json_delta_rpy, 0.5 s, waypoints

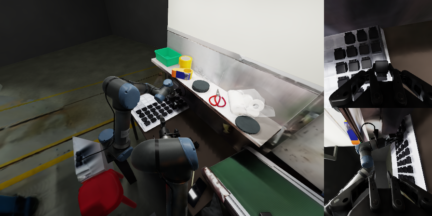R 389 195 256, 39 92 0, 0 0 -100, 40. L 646 365 114, 29 -2 -96, -14 -99 -2, 43. Camera 74 -312 972, 37 59 -71, 85 -53 0

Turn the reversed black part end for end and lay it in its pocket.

{"right": {"position": {"x": 0.0, "y": 0.0, "z": -0.1}, "grip": 0.46}, "left": {"position": {"x": -114.5, "y": -54.5, "z": 79.7}, "rotation": {"roll": -0.8, "pitch": 6.4, "yaw": -52.0}, "grip": 0.03}}
